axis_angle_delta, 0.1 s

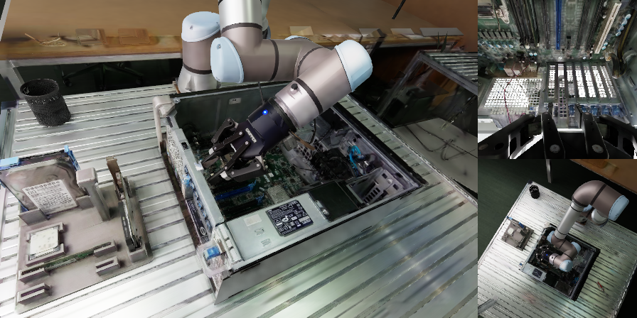R 459 -146 154, 0 -77 -64, 100 0 0, 37. Camera 721 -275 515, -55 39 -73, 43 89 16

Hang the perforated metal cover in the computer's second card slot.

position: -0.1 -0.5 -0.3; rotation: 0.84 0.54 -0.03 0.1; gripper: 3.7
